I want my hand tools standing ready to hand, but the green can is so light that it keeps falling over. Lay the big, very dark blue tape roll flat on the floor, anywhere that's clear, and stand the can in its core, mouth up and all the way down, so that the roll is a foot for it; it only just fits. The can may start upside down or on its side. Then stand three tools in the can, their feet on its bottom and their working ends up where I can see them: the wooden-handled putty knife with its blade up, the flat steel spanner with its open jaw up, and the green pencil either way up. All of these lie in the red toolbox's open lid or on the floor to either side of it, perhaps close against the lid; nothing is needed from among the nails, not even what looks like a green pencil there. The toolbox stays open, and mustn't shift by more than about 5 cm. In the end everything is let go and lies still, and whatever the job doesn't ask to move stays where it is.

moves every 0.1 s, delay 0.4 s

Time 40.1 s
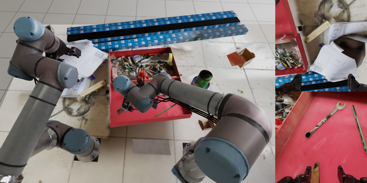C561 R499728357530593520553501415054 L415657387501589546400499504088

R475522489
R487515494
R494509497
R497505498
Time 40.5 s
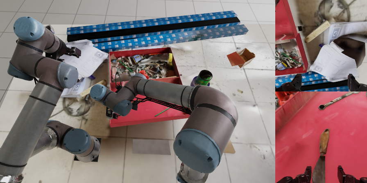C561 R480734351532593519562494422054 L415657387501589546400499504088

R498503499
R499502499
hold
hold
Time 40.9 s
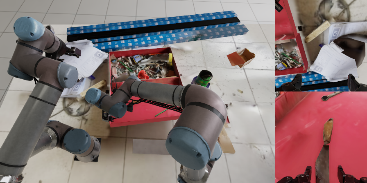C561 R476738349533593518563493423054 L415657387501589546400499504088

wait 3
R501501501
R501501501
R501502502
R502502503
R502503503
R502503503
R502503503
R501502503
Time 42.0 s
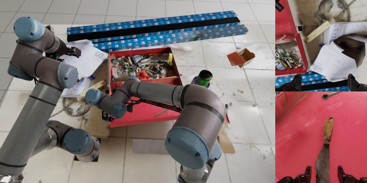C561 R476739349533593518563493423054 L415657387501589546400499504088

R501503503500500500489
R501503502500500500489
R501503501500500500489
R501504501
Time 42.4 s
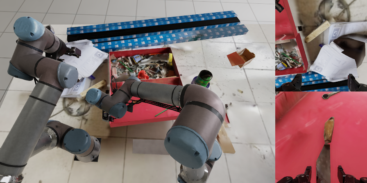C561 R476740350533593518563493423054 L415657387501589546400499504088

R500504501
R500503501
R500503500
R500503500
